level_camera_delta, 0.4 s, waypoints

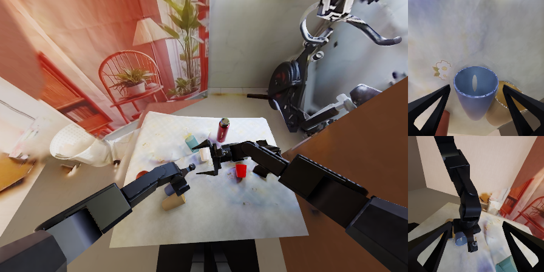R -29 506 177, -98 8 -18, -19 -22 96, 98. L -129 717 127, 4 100 -9, 56 -9 -82, 100. Base. Camera 760, 0 87 50, 100 0 0

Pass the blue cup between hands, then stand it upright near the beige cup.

R501500500500500500502 L501510499500500500498 B500500501
